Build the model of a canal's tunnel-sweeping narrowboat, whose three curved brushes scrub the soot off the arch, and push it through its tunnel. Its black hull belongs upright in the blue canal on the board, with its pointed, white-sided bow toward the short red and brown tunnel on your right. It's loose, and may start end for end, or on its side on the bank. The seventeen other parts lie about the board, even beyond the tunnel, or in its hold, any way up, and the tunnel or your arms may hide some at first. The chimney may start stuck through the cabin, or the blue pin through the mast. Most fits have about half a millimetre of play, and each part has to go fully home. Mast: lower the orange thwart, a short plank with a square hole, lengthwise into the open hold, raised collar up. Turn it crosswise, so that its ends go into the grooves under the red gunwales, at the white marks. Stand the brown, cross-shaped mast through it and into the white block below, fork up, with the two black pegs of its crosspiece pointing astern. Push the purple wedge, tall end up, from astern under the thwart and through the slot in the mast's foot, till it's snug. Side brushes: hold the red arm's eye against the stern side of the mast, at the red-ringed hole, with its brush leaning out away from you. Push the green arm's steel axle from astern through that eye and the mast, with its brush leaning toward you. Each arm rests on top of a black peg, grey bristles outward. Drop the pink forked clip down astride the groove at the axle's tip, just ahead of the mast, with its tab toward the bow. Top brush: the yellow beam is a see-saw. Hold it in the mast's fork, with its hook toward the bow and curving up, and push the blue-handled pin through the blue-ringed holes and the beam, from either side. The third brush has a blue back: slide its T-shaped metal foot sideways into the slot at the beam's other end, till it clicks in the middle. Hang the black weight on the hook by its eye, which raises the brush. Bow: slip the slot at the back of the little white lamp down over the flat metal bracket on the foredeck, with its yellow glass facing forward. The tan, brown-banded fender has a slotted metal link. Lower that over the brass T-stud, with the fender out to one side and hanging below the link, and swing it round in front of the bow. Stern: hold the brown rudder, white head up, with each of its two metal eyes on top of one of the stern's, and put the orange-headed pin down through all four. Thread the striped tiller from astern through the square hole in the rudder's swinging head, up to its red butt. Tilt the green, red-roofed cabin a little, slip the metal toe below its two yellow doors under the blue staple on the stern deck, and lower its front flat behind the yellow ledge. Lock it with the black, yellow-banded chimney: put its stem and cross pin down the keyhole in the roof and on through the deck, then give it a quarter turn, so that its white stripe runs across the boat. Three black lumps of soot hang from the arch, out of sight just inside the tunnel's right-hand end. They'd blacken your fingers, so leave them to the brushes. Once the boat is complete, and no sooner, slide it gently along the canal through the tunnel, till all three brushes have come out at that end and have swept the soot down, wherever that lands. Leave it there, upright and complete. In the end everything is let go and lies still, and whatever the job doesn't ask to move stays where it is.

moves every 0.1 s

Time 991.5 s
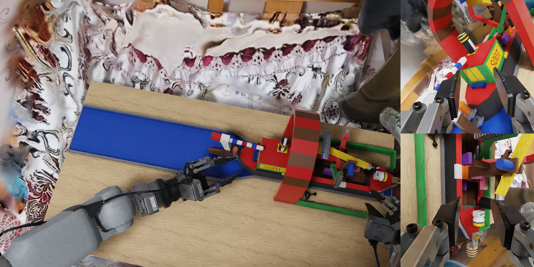C566 R599758325485567573517429569035e654674196 L527762345591512539528550418040e397716262

L478494503504505491513e501511491
L481495505503503492506
L488497507501500496500
L492502509
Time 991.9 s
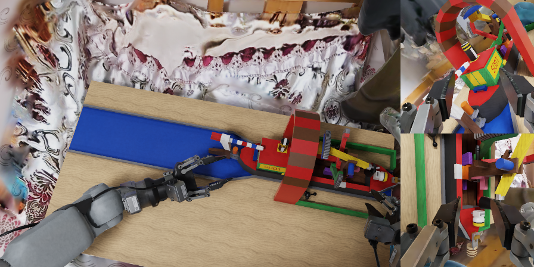C566 R599758325485567573517429569035e654674196 L523760344594503534528550418048e397719261

L495500507
L495499507
L495499507
L495499507
L496499506
L497500504
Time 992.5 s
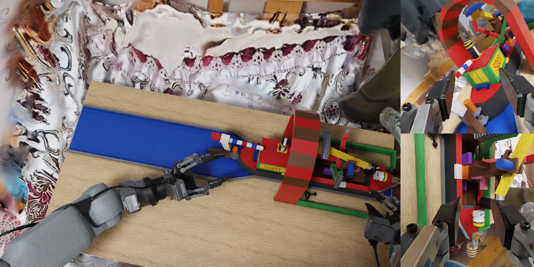C566 R599758325485567573517429569035e654674196 L522760346594503535529550418048e397719260

L498499502
hold
hold
hold
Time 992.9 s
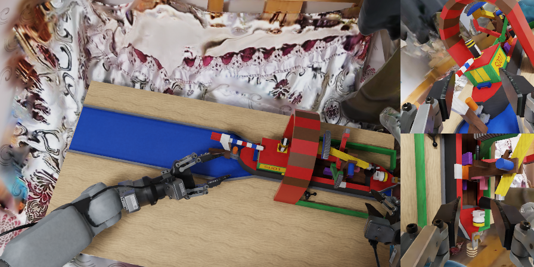C566 R599758325485567573517429569035e654674196 L521760346594503535529550418048e397719260

hold
hold
hold
hold
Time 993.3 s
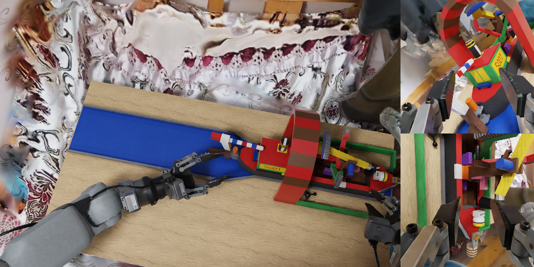C566 R599758325485567573517429569035e654674196 L521760346594503535529550418048e397719260

hold
hold
hold
hold
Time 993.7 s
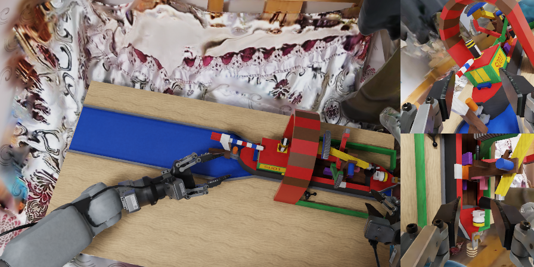C566 R599758325485567573517429569035e654674196 L521760346594503535529550418048e397719260

hold
hold
hold
